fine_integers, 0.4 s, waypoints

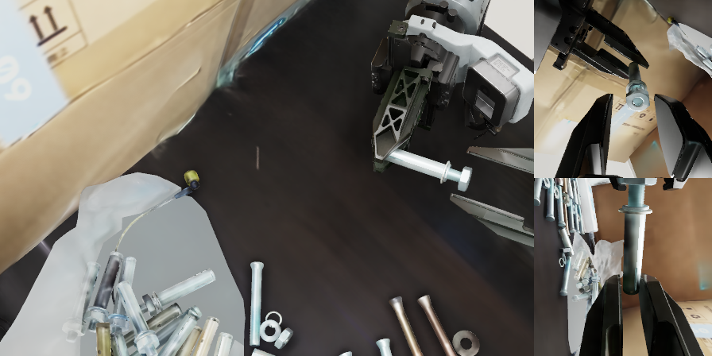R 272 -132 100, 90 44 -1, 8 -13 99, 10. L 243 -70 113, 40 -91 -16, 72 41 -56, 30. Camera 503 12 562, -29 -35 -89, -77 64 0
27165,-13163,9993,11007,15058,16336,1022,24286,-7027,11263,5224,18397,-12612,2975

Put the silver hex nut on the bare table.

27165,-13163,9996,11005,15056,16342,0,24371,-7013,11172,5160,18455,-12624,272
